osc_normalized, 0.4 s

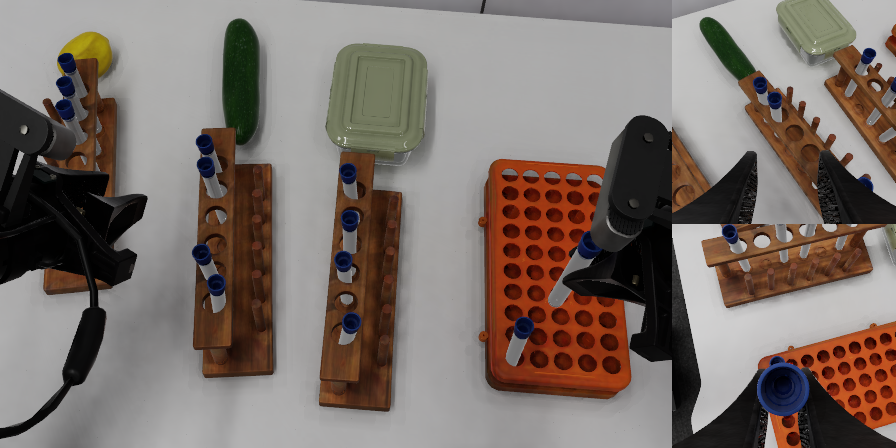R 272 -180 231, 16 49 -85, 97 -25 4, 11. L 308 175 218, 67 -36 -65, -46 -89 2, 29. Camera 11 -25 739, 49 5 -87, 9 -100 0

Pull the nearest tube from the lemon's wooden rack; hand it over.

[0.033, -0.074, -0.167, -0.008, 0.026, -0.022, 1.00, 0.191, 0.223, -0.132, -0.001, -0.037, 0.272, 0.39]
